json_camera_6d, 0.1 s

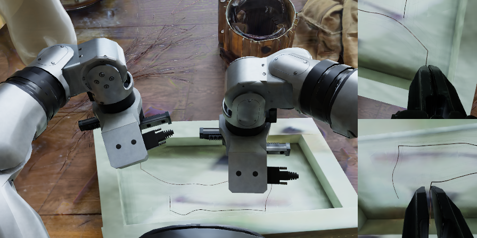R 91 76 662, 7 64 76, -100 0 9, 6. L -61 52 671, 17 69 70, -97 25 -2, 0. Camera 712, -6 -47 -88
{"right": {"position": [0.091, 0.076, 0.662], "rotation": [-0.054, 0.767, -0.639, -0.996, 0.003, 0.088], "gripper": 0.006}, "left": {"position": [-0.061, 0.052, 0.671], "rotation": [0.191, 0.677, -0.711, -0.968, 0.252, -0.020], "gripper": 0.000}}

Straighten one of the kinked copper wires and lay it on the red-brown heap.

{"right": {"position": [0.091, 0.076, 0.662], "rotation": [-0.055, 0.768, -0.638, -0.996, 0.002, 0.089], "gripper": 0.000}, "left": {"position": [-0.062, 0.052, 0.671], "rotation": [0.191, 0.677, -0.711, -0.968, 0.252, -0.020], "gripper": 0.000}}
